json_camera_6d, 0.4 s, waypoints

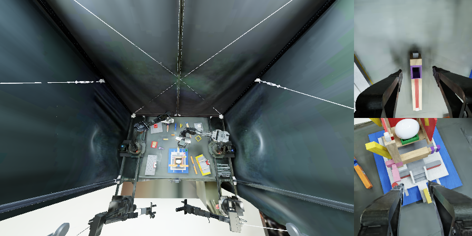R 43 311 1035, -20 92 33, -96 -26 14, 32. L -116 82 1302, 0 41 91, 100 3 -1, 43. Camera 1234, 1 -43 -90
{"right": {"position": [0.043, 0.311, 1.035], "rotation": [-0.212, 0.288, -0.934, -0.956, -0.259, 0.137], "gripper": 0.032}, "left": {"position": [-0.116, 0.082, 1.302], "rotation": [0.032, -0.910, 0.413, 0.999, 0.029, -0.014], "gripper": 0.043}}

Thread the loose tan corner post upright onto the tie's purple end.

{"right": {"position": [0.043, 0.311, 1.035], "rotation": [-0.211, 0.288, -0.934, -0.956, -0.258, 0.137], "gripper": 0.031}, "left": {"position": [-0.117, 0.086, 1.306], "rotation": [0.032, -0.905, 0.425, 0.999, 0.033, -0.006], "gripper": 0.002}}
